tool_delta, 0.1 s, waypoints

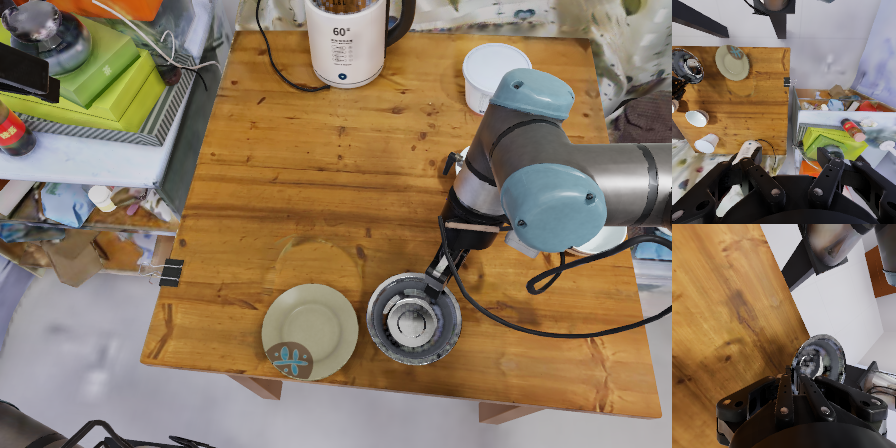R 103 658 232, -25 91 -34, -54 -42 -73, 9. L -336 331 326, 6 88 47, -100 1 10, 87. Camera 758, -6 89 46, 100 6 0

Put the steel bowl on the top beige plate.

R412558520500500500491
